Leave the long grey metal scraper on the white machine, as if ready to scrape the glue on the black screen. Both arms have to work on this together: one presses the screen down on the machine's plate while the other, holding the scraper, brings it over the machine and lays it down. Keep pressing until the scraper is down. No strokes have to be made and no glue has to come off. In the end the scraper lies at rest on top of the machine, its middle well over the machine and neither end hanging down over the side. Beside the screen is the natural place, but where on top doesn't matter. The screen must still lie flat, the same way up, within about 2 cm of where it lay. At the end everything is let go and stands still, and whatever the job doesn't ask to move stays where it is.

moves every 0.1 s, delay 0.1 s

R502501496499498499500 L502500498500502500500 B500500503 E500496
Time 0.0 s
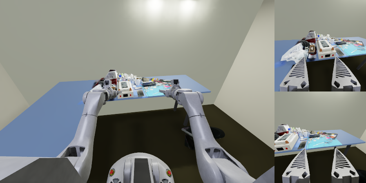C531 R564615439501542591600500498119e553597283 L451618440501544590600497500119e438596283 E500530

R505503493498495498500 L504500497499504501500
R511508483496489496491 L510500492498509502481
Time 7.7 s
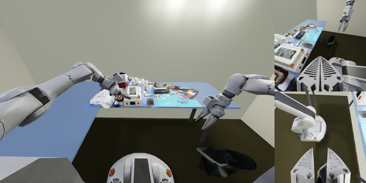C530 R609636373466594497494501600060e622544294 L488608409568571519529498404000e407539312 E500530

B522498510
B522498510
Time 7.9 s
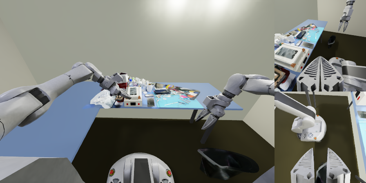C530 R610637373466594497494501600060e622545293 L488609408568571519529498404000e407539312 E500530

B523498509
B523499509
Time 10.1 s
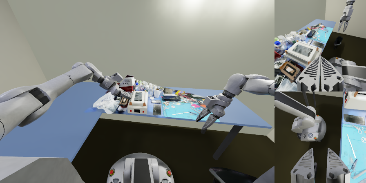C530 R609637373466594497494501600060e622545294 L488609408568571520529498404000e407540311 E500530

B523498510
B523499510
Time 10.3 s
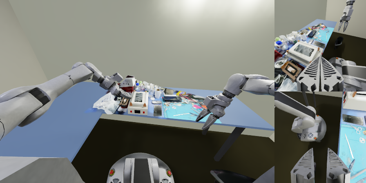C531 R608636371466594498495501600060e621543291 L487608408568571519528498404000e406538312 E500530

B523499509
B522499510
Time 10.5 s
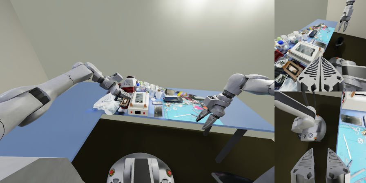C530 R610638370466594498495501600060e622546290 L488610406568571519528498404000e407540310 E500530

B522499510
B522499510
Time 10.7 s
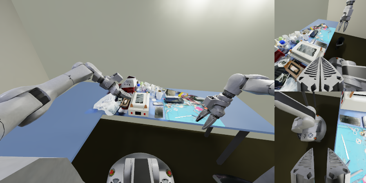C530 R609635376466594497494501600060e622543296 L487607411568571520529498404000e407538314 E500530

B522498510
B523498509
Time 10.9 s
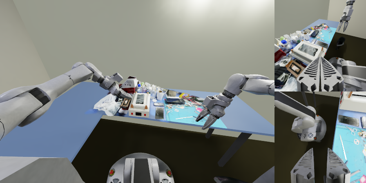C530 R611635374466594497494501600060e623543294 L490608410568571519529498404000e408538314 E500530

B523498509
B523498509
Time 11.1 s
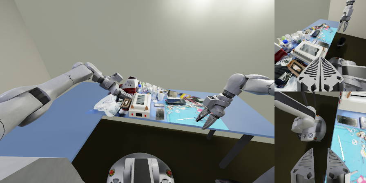C531 R609639371466594498495501600060e621547291 L488611408568571519528498404000e406541311 E500530

B523499510
B523499510
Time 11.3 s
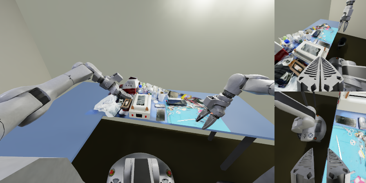C530 R610635369466594498495501600060e622543289 L489607405568571519528498404000e407538309 E500530

B523499510
B523499510
